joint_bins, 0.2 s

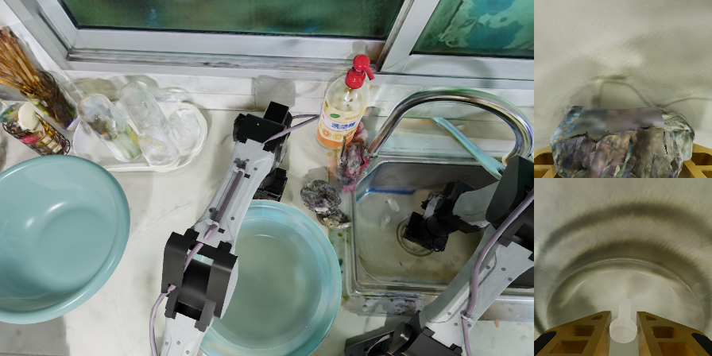R joints -48 140 56 -7 0 -3, 205 -456 -188, -1 1 -100, -71 -71 -1, 15. L joints -38 153 142 -82 0 -1, 396 -71 12, -3 2 -100, -59 -80 0, 46. Camera 140 0 754, 35 -12 -93, -29 -96 1

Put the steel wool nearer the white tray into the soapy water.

128 128 128 128 128 128 0 128 120 131 134 128 127 0
